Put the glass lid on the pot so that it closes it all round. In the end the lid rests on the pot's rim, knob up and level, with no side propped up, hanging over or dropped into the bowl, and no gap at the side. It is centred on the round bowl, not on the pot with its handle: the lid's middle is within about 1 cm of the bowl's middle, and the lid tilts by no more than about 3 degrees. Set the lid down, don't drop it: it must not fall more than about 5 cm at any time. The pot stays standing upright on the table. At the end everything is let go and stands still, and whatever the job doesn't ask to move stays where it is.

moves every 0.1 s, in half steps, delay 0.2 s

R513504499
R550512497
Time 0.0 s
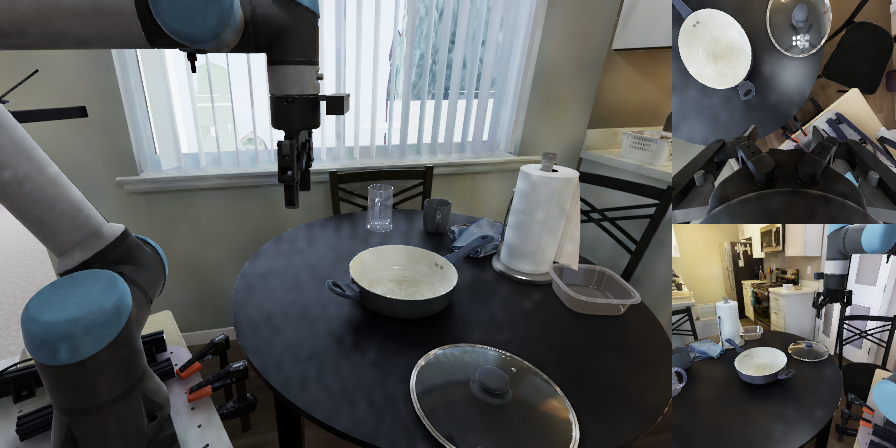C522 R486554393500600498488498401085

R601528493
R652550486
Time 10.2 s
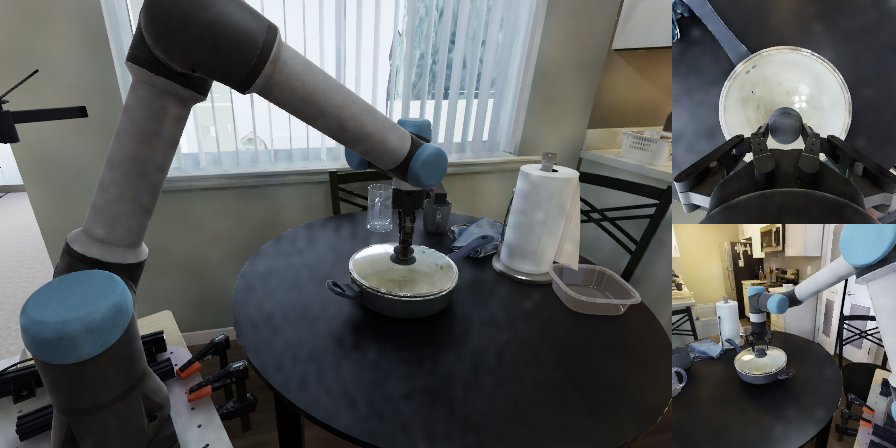C522 R542607451499600500488500401050

R500508500
R498504499
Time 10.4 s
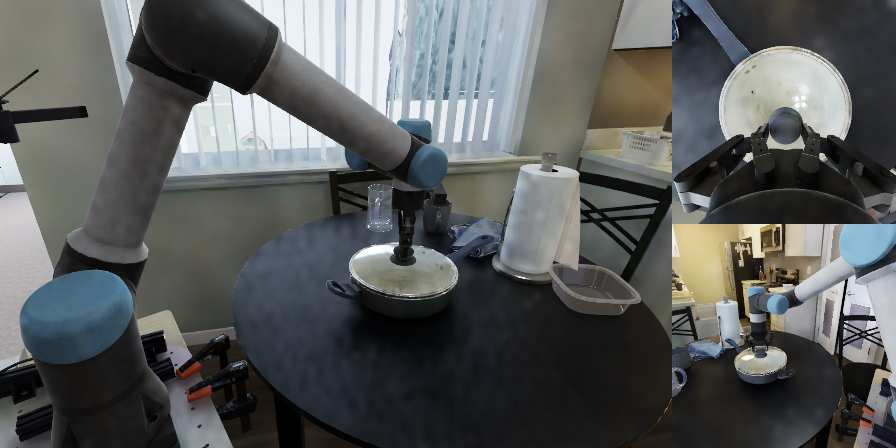C522 R542607451499600500488500401050

hold
hold
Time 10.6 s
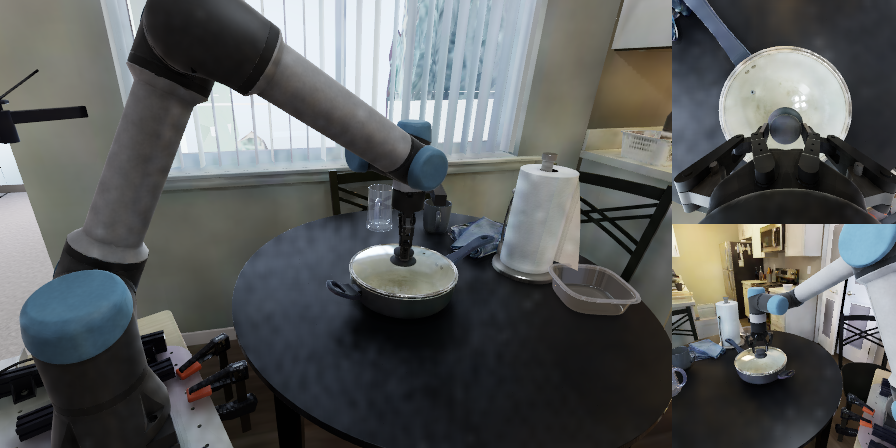C522 R542608451499600500488500401050

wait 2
R500500500501500498522
R500500500501500498522
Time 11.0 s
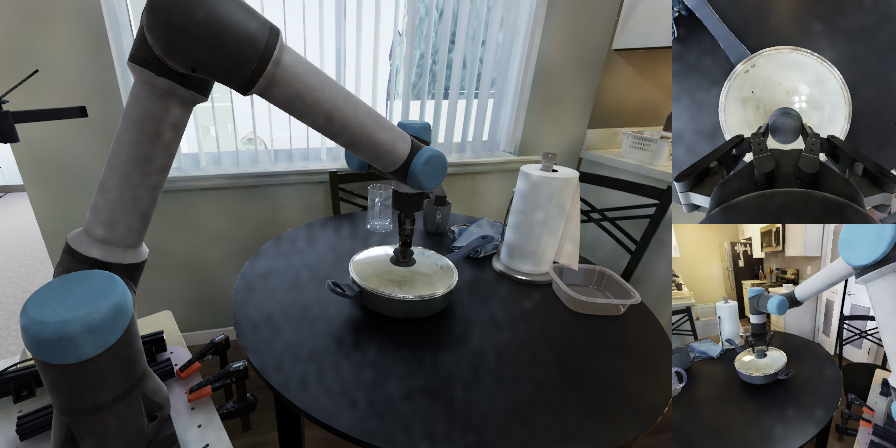C522 R542608451499600500488500401050

R500498500500500500522
R500498500500500500517
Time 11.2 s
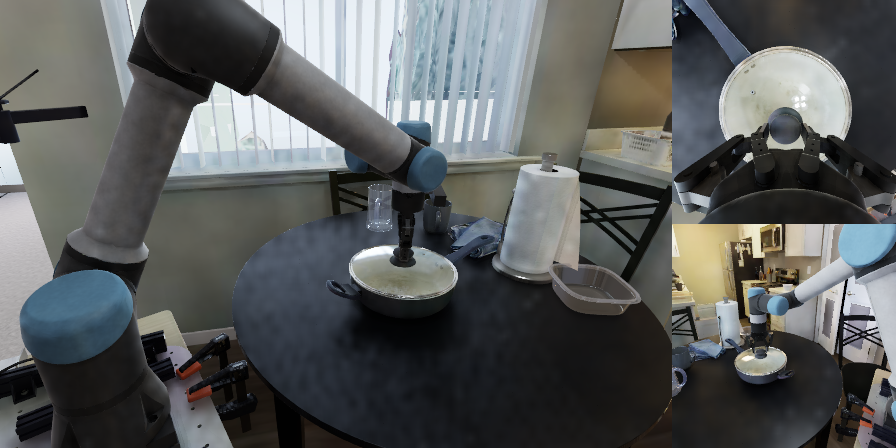C522 R542608451500600500488500401053

R500498500500500500505
hold
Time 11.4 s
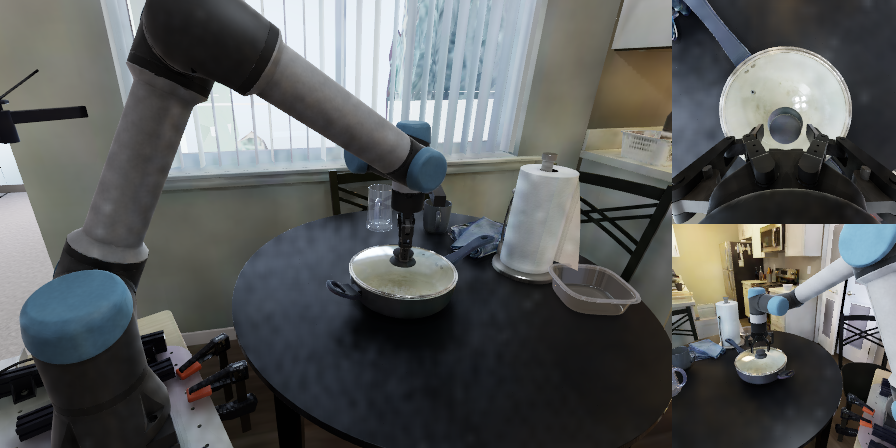C522 R542608451500600500488500401069

hold
hold
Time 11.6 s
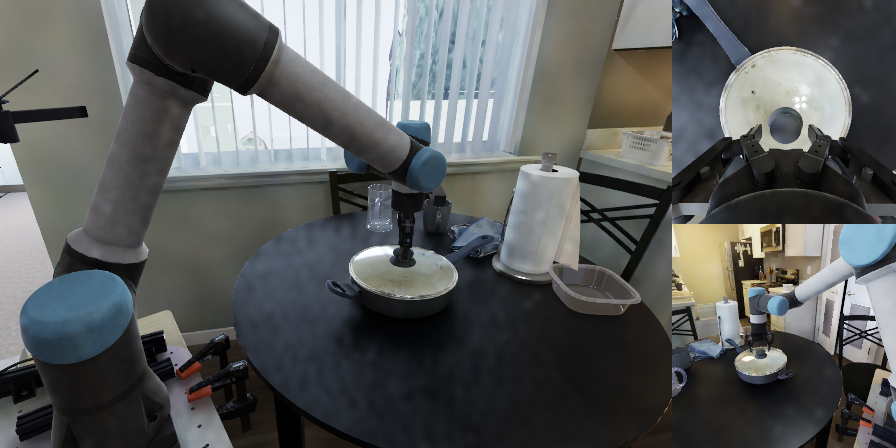C522 R542608451500600500488500401072

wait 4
R502484501500500500508
R502470501500500500508
R500430500500500500512
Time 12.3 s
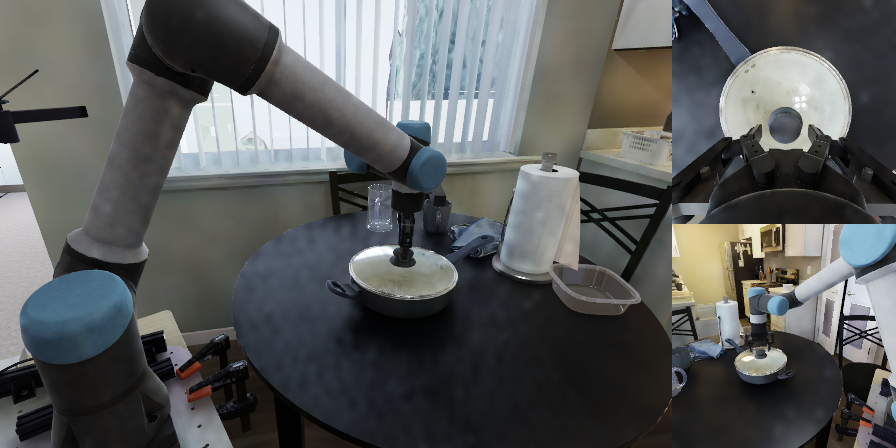C522 R542608451500600500488500401072

R500404500500500500505
R500382500
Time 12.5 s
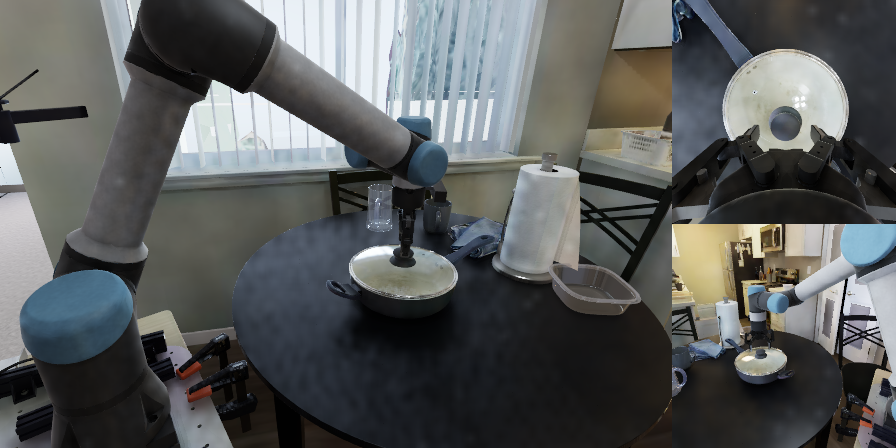C522 R542605451499600500488500401080

R502382501
R500424500
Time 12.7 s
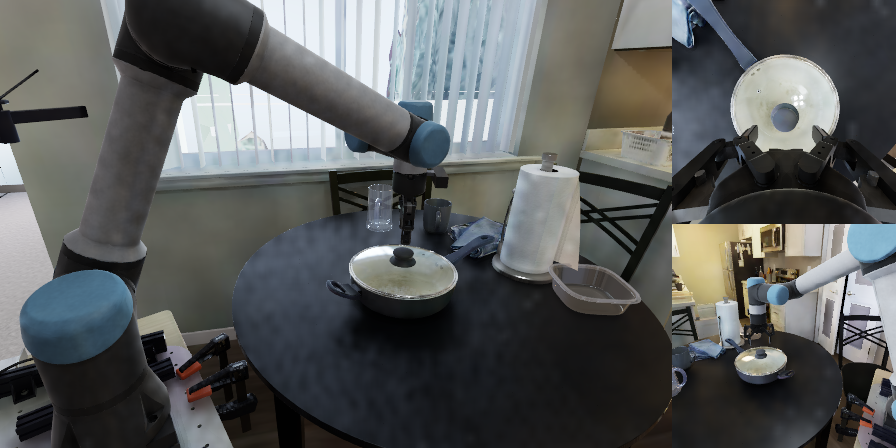C522 R542595451499600500488500401084

R502468501
hold
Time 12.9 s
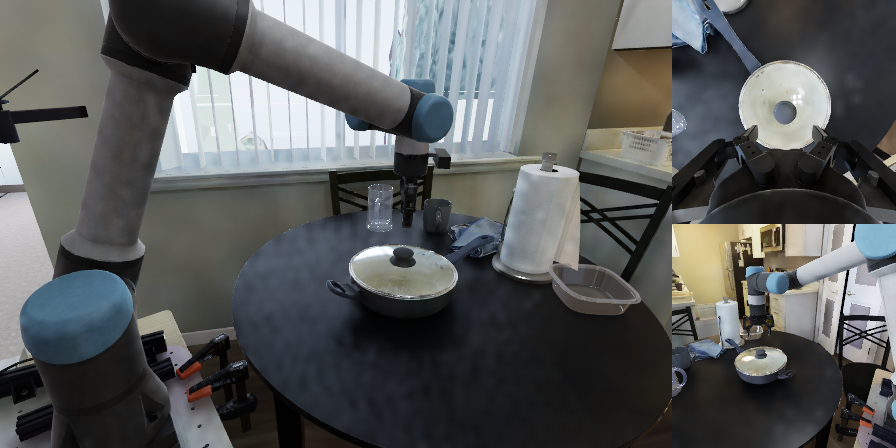C522 R542585451499600500488500401084

hold
hold
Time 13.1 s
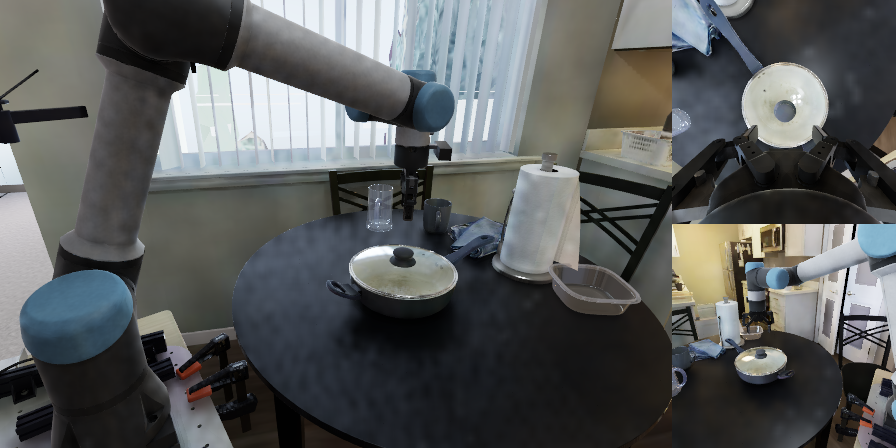C522 R542583451500600500488500401084

hold
hold
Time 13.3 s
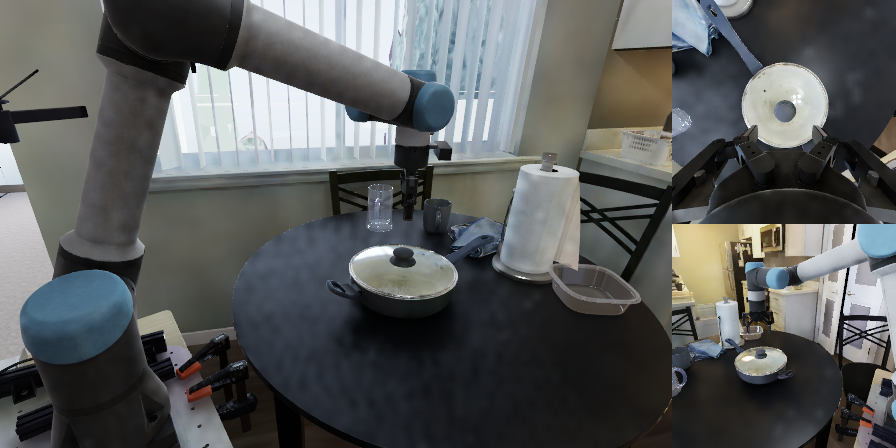C522 R542583451500600500488500401084

hold
hold
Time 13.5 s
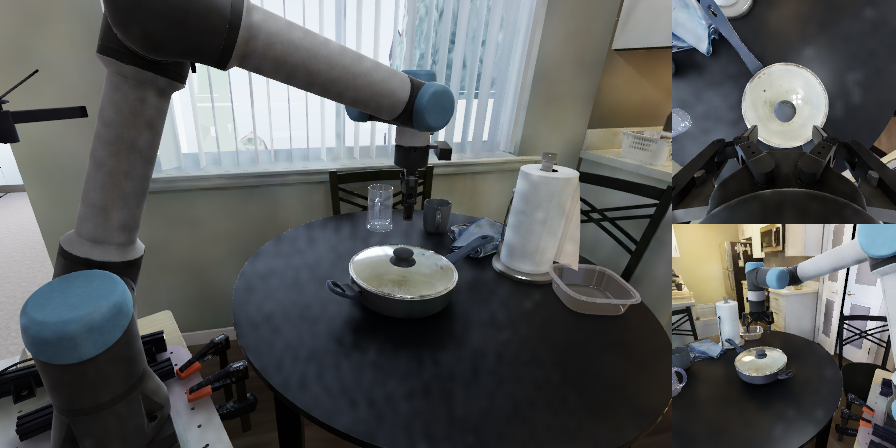C522 R542583451500600500488500401084

hold
hold
